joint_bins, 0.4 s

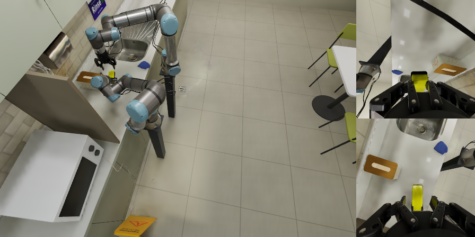R joints 121 -87 89 -92 -90 -78, 373 73 310, 0 0 -100, -95 -32 1, 79. L joints 63 -113 140 -153 -120 35, 357 125 247, 23 -67 -71, 95 32 0, 33. Camera -353 928 1293, 10 -47 -87, -98 -21 0

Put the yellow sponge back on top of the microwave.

128 128 128 128 128 128 231 174 93 135 168 125 150 0
